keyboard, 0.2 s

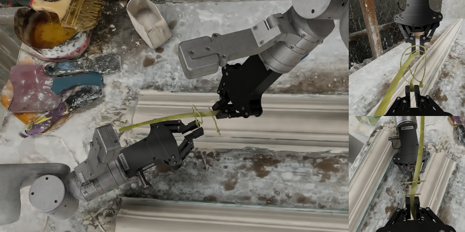R -66 696 263, -60 77 -23, -35 0 94, 7. L -120 759 253, 89 10 44, 45 0 -90, 8. Camera 866, -19 92 34, 98 20 0

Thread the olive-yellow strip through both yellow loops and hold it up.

R> x5 L> d6 f4 w1 x4
